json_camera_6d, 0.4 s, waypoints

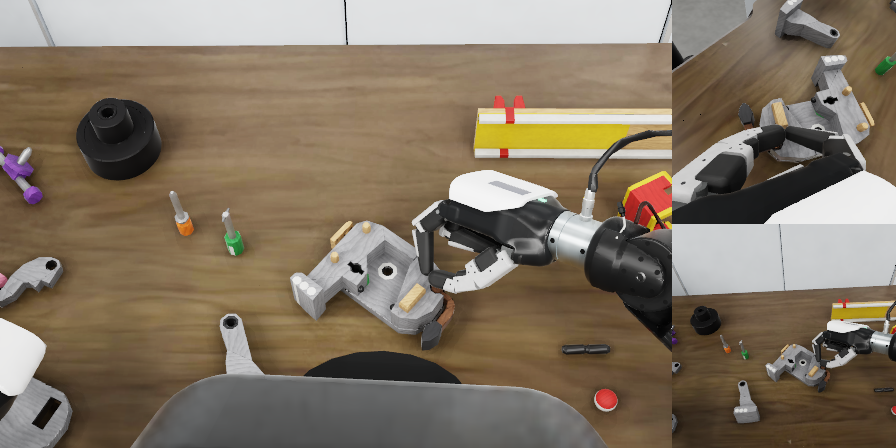R 95 53 907, -62 67 42, -56 -74 36, 0, tips -5 135 174, -4 152 172, -14 122 115, -33 124 111, -52 127 109. L -333 182 902, -18 48 86, 31 -80 51, 77, tips 9 90 185, 8 186 179, 17 123 114, 36 124 110, 55 127 108. Camera 864, -6 -52 -85
{"right": {"position": [0.095, 0.053, 0.907], "rotation": [-0.555, 0.009, -0.832, -0.559, -0.745, 0.365], "gripper": 0.000, "thumb": [-0.005, 0.135, 0.174], "index": [-0.004, 0.152, 0.172], "middle": [-0.014, 0.122, 0.115], "ring": [-0.033, 0.124, 0.111], "little": [-0.052, 0.127, 0.109]}, "left": {"position": [-0.333, 0.182, 0.902], "rotation": [-0.932, -0.362, 0.004, 0.313, -0.800, 0.512], "gripper": 0.077, "thumb": [0.009, 0.090, 0.185], "index": [0.008, 0.186, 0.179], "middle": [0.017, 0.123, 0.114], "ring": [0.036, 0.124, 0.110], "little": [0.055, 0.127, 0.108]}}

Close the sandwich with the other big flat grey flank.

{"right": {"position": [0.095, 0.053, 0.907], "rotation": [-0.555, 0.009, -0.831, -0.558, -0.745, 0.365], "gripper": 0.000, "thumb": [-0.005, 0.134, 0.175], "index": [-0.004, 0.151, 0.172], "middle": [-0.014, 0.122, 0.115], "ring": [-0.033, 0.124, 0.111], "little": [-0.052, 0.127, 0.109]}, "left": {"position": [-0.233, 0.084, 0.867], "rotation": [-0.904, -0.172, 0.392, 0.325, -0.872, 0.367], "gripper": 0.059, "thumb": [0.009, 0.090, 0.185], "index": [0.008, 0.186, 0.179], "middle": [0.017, 0.123, 0.114], "ring": [0.036, 0.124, 0.110], "little": [0.055, 0.127, 0.108]}}
